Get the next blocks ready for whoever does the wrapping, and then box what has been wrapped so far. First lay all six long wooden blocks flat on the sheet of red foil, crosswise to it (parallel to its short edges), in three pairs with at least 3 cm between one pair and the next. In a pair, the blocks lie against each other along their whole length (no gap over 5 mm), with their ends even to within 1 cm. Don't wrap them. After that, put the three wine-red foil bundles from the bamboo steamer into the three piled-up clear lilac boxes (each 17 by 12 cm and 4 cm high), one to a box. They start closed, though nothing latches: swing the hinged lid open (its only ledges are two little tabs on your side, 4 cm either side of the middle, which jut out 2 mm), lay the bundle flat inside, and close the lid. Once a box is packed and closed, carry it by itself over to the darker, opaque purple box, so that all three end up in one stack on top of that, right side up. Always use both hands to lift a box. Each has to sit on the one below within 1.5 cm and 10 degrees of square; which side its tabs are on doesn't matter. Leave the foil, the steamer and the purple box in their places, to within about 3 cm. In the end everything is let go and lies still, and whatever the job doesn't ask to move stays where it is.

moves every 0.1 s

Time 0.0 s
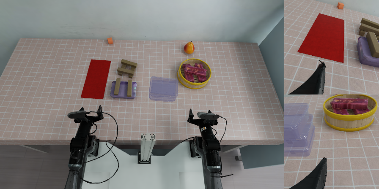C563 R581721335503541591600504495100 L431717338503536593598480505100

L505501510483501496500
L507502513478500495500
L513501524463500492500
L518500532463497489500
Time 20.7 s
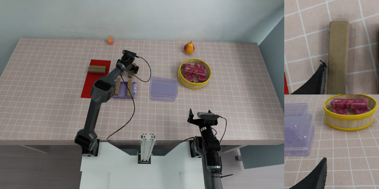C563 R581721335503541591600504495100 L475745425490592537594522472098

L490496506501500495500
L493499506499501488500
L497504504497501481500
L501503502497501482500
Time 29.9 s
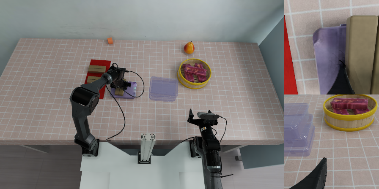C563 R581721335503541591600504495100 L466739382500599515599503484052

L506496504502500497489
L504496505502499498490
L504484505502500497490
L504472505503500497490
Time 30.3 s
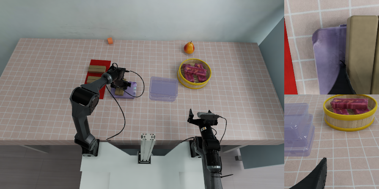C563 R581721335503541591600504495100 L467739382500599515599502484051

L504468504503499497490
L503467503502499498490
L503476503
L503484503
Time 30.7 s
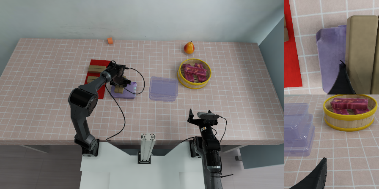C563 R581721335503541591600504495100 L466732382500599515599503484051

L504489503502499498490
L504490504502499497490
L504490504503499497490
L504490504503500497490
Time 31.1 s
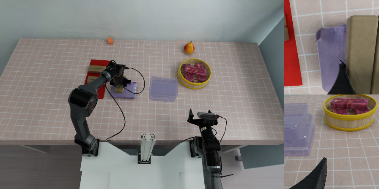C563 R581721335503541591600504495100 L467732382500599514599503484051

L503492504502500498490
L502495503
L501497502
hold
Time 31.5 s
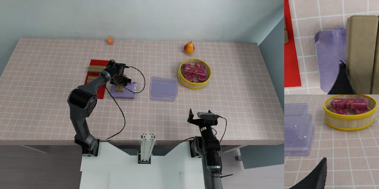C563 R581721335503541591600504495100 L468730383502599516599501484051

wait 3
R500499500 L483500497500485499490
R500498500 L466500495500471498490
R500498500 L454502493500460498490
L450504494500456498490
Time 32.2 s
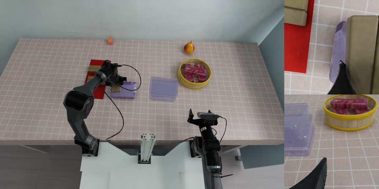C563 R581721335503541591600504495100 L458729381499599516599499514051

L451507495500456499490
L452509495500456499490
L452514494499456499490
L452518494499456500490
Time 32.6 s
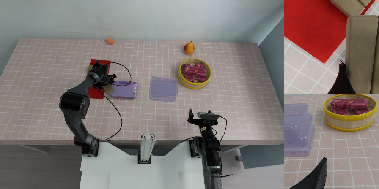C563 R581721335503541591600504495100 L443731379493599513581498559051

L453520493498456500490
L455521493498456501490
L457526493498456501490
L458529492497456502490
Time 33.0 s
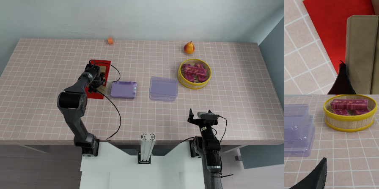C563 R581720335503540591600504495100 L429736378488599507543499590051

L464532493497461502490
L470533494497467502490
L481533496498480502490
L490532496498490502490
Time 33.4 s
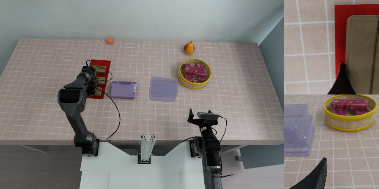C563 R581720335503540591600504495100 L421744377486599501510501599051

L495527497498496502490
L497522497
L497515496498499501517
L497511496498500501517
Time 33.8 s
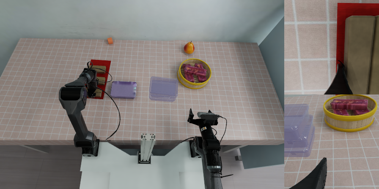C563 R581720335503540591600504495100 L420748377485599501508501600061

L502488495501503499512
L507467494502505497500
R501501509484499497495 L526466481509515491500
R502502513478498496495 L524480480507513492500
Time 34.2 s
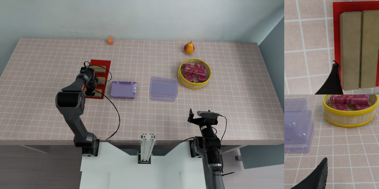C563 R581721336503550587600504494097 L423739375491599508516493599067

R504501524463495492500 L536492471510519489500
R505499531465491489495 L551497469518527488500
R505500536467488489495 L565496464526535487500
R504502538473486490493 L573495470531540491500
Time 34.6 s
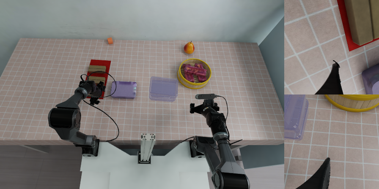C563 R583720346503579562600493504090 L440736364510595528541470586067

R505504540475484491495 L575493476534541495500
R506503545478479491492 L575492481534542500500
R507503550480476492494 L574491483534541503500
R507502557483470493493 L573493485532540509500
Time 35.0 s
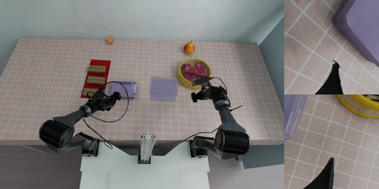C563 R585721362500592539595488530081 L465733357533580551572444541067

R507501562485467494495 L572496486531538512500
R507500565489463495493 L571495491532534518500
R507500567492461497495 L568495496533529522500
R507500567496459497495 L563495503535520527500
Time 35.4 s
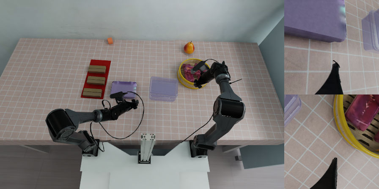C563 R589722386492596526574489566073 L490730353544566561587452489067

R507499567499457498500 L561494508536515530500
R506497567504455497500 L556490512536506532500
R505496567507454497500 L551487515535499533500
R502497542506469498500 L530491511524497524500
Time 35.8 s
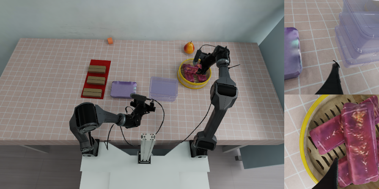C563 R593722408484596524540484590071 L509726356535552578594485468067

R500498517503483500500 L510498506513497514500
R499498500500494501500 L498503502505498506500
R499496497 L498505500502499503500
R499496497 L499504499
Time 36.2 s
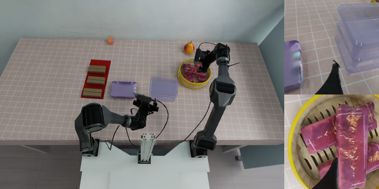C563 R593723413481595524526482595071 L512725358528547584595499469067

R499497498 L499505499
R500498498 L499503500
R500498499 L499502500
R500498499
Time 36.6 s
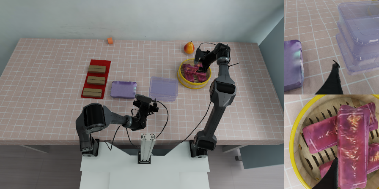C563 R593723412480595523526482595071 L512726358527546584595500470067

R500498499
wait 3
R500512500499500500500 L501504508
R499525501 L501507516
R500533502498500501500 L501506520
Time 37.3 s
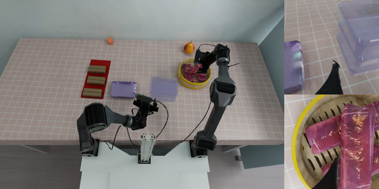C563 R593725411480596522526484595071 L512727360526546585595502469067

R500536504 L503504520
R500533504 L504502515
R501528503 L504501512
R501519503500501499470 L503492509
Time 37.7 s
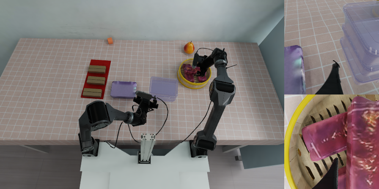C563 R592733411479596520526485596071 L512728364526546585595503470067

R501513503500501499470 L502484507499500497500
R500507503500501500484 L501478505
R500506502 L500474504
R498490499499500499500 L500471505
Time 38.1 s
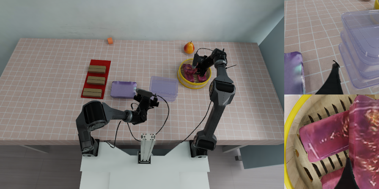C563 R593734412479595521526484595042 L513723365527546585595501469067

R495473497500499499500 L500468507
R489471475497497499500 L500464513498503498500
R485474453493496500500 L501460518498506497500
R478479436492495500500 L503460527496518496500
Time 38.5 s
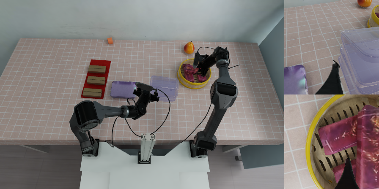C563 R590725404478596518524487596042 L513713370530547583594500466067

R475484429491495501500 L506460533496528496500
R474485426494494501500 L509468540496536499500
R476485426496493500500 L513474542497541502500
R478485428498493500500 L516484541499546506492
